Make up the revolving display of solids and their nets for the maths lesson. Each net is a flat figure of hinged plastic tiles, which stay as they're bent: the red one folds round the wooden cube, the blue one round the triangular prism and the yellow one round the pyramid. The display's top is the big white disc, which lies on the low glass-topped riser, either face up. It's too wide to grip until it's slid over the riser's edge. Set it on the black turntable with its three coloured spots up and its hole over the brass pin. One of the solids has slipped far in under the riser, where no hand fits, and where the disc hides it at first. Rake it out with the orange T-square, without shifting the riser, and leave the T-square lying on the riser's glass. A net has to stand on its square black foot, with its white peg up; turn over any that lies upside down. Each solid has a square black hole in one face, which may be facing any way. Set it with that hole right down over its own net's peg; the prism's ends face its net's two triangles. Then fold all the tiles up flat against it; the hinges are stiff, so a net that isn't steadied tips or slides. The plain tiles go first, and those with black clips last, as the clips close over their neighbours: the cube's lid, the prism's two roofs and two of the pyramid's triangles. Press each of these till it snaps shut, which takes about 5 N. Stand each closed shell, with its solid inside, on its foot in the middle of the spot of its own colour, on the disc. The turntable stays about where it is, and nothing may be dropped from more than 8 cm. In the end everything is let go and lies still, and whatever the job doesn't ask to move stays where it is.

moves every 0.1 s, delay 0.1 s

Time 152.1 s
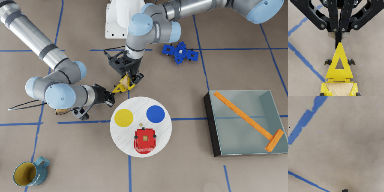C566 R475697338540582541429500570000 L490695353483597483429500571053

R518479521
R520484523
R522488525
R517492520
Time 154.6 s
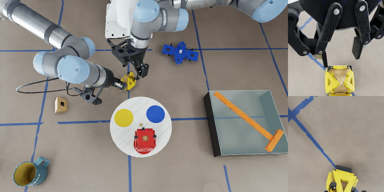C566 R482685348533588534413514548062 L496683358484597484434502575088

R503481521465435502519 L588483552502534489500
R503481522467433505508 L592486554502536489500
R505479522469431507507 L593488556502537490500
R506479522473430509500 L593488557503538490500
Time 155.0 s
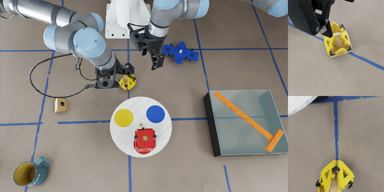C566 R483681353518596519402520492088 L516678370489599488457506590088

R506478522475429512500 L594488557503538491500
R505483517482446510500 L594488557504538491500
R504487512488463508500 L594488557505538491500
R503492507493479505500 L594488557505538492500
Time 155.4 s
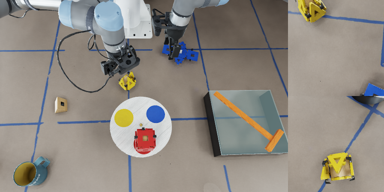C566 R483677357503600504421505439088 L539675383493600493488506599088

R502495503497490502500 L593488557506538492500
R502497502498495501500 L571491543504529494500
R502497501 L548493530503519496500
R502498501 L527496517502511498500
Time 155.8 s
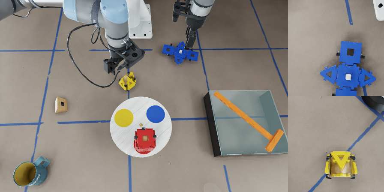C566 R484676359499600500429500429088 L560673396499600498518502598088

R502498500 L513498509501505499500
L506499505
L503500503
L501500502
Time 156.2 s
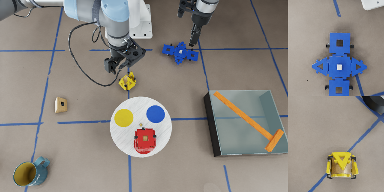C566 R484675359499600500430499428088 L565672399500600500525501597088

hold
hold
hold
hold
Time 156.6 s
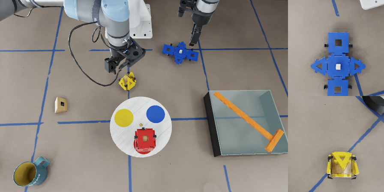C566 R484675359499600500430499429088 L565672399500600500525500597088

hold
R508517490500501500500
R517532482
R519546481500502500500
R518555483
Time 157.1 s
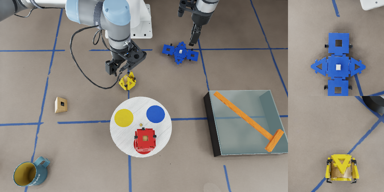C566 R486678357499600500429500429088 L565672399500600500525500597088

R512551489
R507544495
R504530499
R502519500
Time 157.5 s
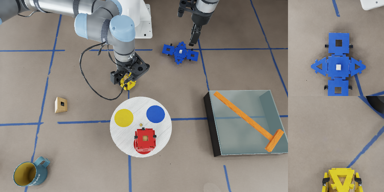C566 R489690353500600500428500430088 L565672399500600500525500597088

R502510501
R502505501
R501502502
R501501502
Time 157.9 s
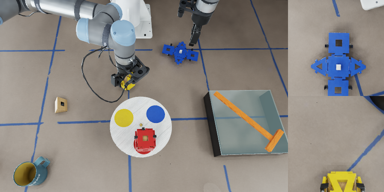C566 R489694353500600500428500430088 L565672399500600500525500597088

R501500502
hold
hold
R501500500500500500460
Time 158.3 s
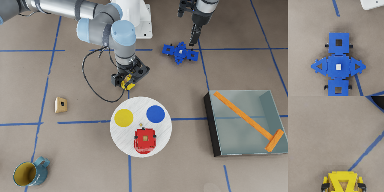C566 R489694353499600500428500430088 L565672399500600500525500597088

R500499500500500500460
R500499500500500500460
hold
R500500500500500500460
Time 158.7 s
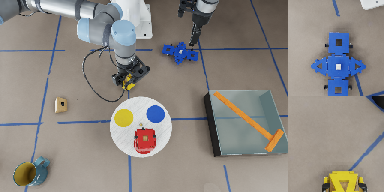C566 R490694354500600500428500430065 L565672399500600500525500597088

R499500500500500500460
R499501500501500500460
R499501500501500500460
R499501500500500500460
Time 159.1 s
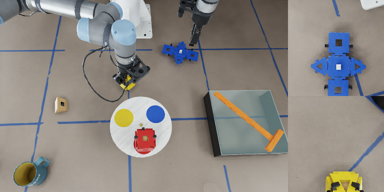C566 R490694354500600500428500430047 L565672399500600500525500597088

R499501499500500500460
R499501499500500500460
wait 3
R499483499
R499465498
R498444493
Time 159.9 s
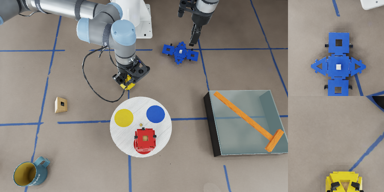C566 R490693354500600500429500430047 L565672399500600500525500597088

R498428488
R498416479
R497409473
R496410467
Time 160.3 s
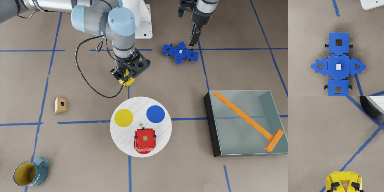C566 R489678351499600501428500430047 L565672399500600500525500597088

R495412463
R493420453
R492428443
R490448429
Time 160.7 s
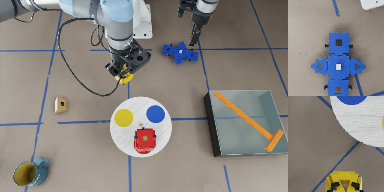C566 R488657342500600501428500430047 L565672399500600500525500597088

R488467418
R486485408
R485497402
R488501424
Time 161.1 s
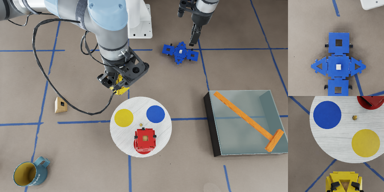C566 R485648324500600501428500430047 L565672399500600500525500597088

R491501447
R495500469
R498499484
R500499492
